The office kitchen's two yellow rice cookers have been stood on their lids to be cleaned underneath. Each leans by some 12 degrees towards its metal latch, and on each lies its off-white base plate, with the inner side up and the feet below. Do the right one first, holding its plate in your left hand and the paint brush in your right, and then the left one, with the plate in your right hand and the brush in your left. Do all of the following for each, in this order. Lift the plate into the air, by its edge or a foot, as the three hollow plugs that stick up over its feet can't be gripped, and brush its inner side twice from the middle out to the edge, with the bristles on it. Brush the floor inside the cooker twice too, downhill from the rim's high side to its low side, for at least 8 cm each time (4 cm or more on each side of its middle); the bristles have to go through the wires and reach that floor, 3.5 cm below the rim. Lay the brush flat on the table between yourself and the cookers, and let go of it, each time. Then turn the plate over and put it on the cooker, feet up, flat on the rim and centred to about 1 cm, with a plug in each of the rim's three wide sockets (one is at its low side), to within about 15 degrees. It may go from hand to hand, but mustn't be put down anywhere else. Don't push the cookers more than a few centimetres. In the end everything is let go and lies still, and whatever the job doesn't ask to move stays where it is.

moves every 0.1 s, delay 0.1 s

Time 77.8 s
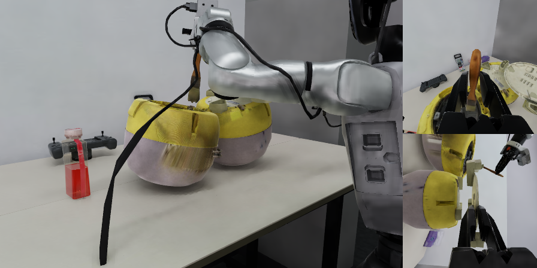C512 R558516485400501505498404474004e640499460 L499489471490514599599509509018e512502387

L543511485493527484490
L556522479487535483490
L555544474477534496490
L548561473471530509490
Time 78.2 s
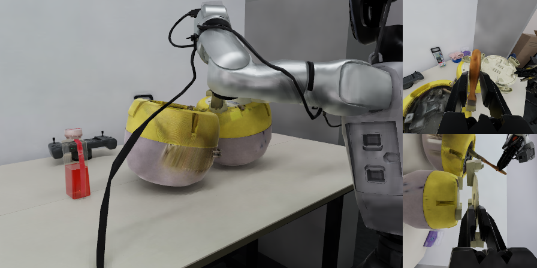C512 R558516485400501505498404474004e640499460 L516496465528526592596491473018e512501385

L535574472468526523490
L527578472467525528490
L520581469466525532490
L517581468466526533490
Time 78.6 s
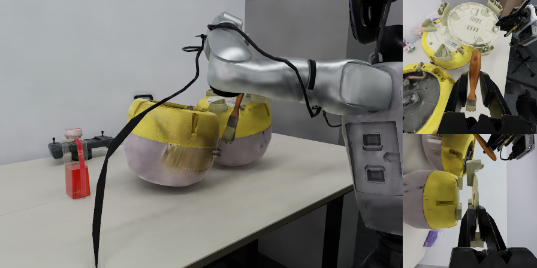C512 R558516485400501505498404474004e640499460 L528522456539568562583502445018e512500387

L515581467467527532490
L512580467468528531490
L510577474471529532490
L509574480474531534490e517516548
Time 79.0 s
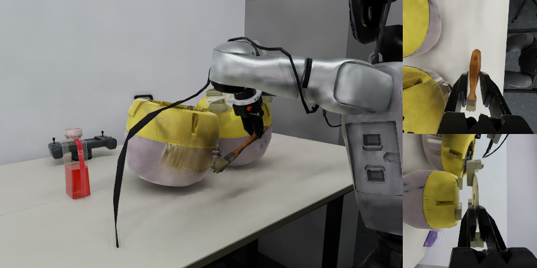C512 R558516485400501505498404474004e640499460 L535550445523596517556501417018e515502397

L504563488482525528490e518521541
L499552493490518521490
L495539497496508512490
L495533499499503506490
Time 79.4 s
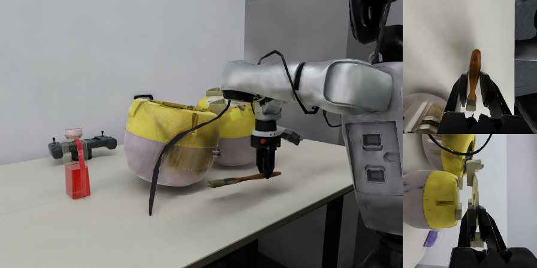C512 R558516485400501505498404474004e640499460 L539570442499600496531497405018e519508409

L495519500
L497508501
L498501501
hold
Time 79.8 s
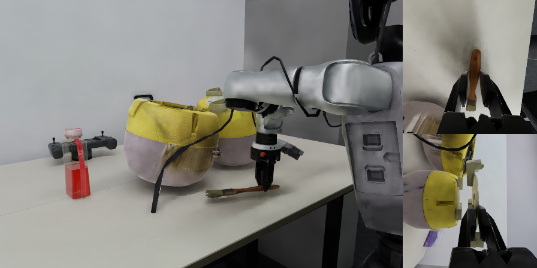C512 R558516485400501505498404474004e640499460 L538574442497600496532497405018e520511410

hold
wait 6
L497509501
L495518502501500502490
L496514502501500502525
